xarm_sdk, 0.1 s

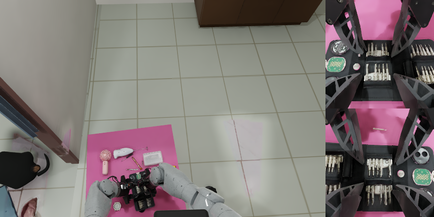R 292 119 23, -7 40 -92, 97 23 3, 48. L 280 170 21, 13 -60 -79, -97 -22 0, 48. Camera 27 53 1424, 48 -3 -88, -2 -100 2
right.set_servo_cartesian([292.3, 119.1, 23.3, 178.3, -23.6, 104.2])
right.set_gripper_position(523)
left.set_servo_cartesian([280.4, 169.9, 21.0, 179.7, -37.9, -76.9])
left.set_gripper_position(513)

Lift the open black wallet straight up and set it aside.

right.set_servo_cartesian([291.9, 121.0, 18.3, 178.4, -23.7, 103.9])
right.set_gripper_position(514)
left.set_servo_cartesian([281.0, 168.8, 16.2, 179.7, -37.9, -76.8])
left.set_gripper_position(509)
